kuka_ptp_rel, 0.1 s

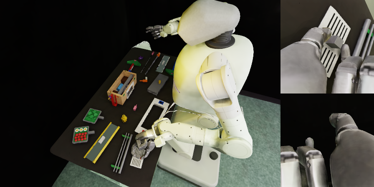R joints 114 -92 -37 105 16 -34 -3, 501 -461 269, 92 38 -5, -20 59 78, 48, tips -36 -68 203, -33 -124 202, -15 -76 100, 4 -80 92, 22 -87 79. L joints -32 -18 97 116 124 34 0, 244 446 21, -2 87 -50, 100 6 6, 31, tips -34 85 195, -33 122 194, -12 79 98, 5 80 91, 24 86 80. Camera 148 690 863, 22 -61 -76, -94 -34 0

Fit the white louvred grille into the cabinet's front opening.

R: GRIP(47.5)
L: PTP_REL {A1 0.37, A2 0.02, A3 -0.08, A4 -0.40, A5 0.01, A6 -0.01, A7 0.00}
L: GRIP(20.4)
L: SET_thumb({thumb_x 0.8, thumb_y 1.5, thumb_z -0.7})
L: SET_index({index_x 0.5, index_y -1.4, index_z -0.5})
